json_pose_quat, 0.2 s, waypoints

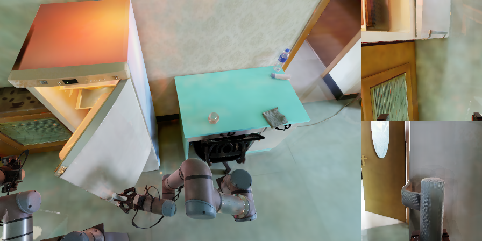R 148 218 187, 52 82 -22, 85 -53 1, 24. L 360 570 424, 46 8 -89, -87 24 -43, 87. Camera -138 -43 1331, 47 -17 -86, -35 -94 0
{"right": {"position": [0.148, 0.218, 0.187], "rotation": [0.298, -0.683, -0.382, -0.547], "gripper": 0.024}, "left": {"position": [0.360, 0.570, 0.424], "rotation": [0.209, -0.606, 0.759, -0.117], "gripper": 0.087}}

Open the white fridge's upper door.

{"right": {"position": [0.135, 0.197, 0.192], "rotation": [0.309, -0.679, -0.384, -0.544], "gripper": 0.000}, "left": {"position": [0.361, 0.571, 0.424], "rotation": [0.205, -0.631, 0.738, -0.122]}}
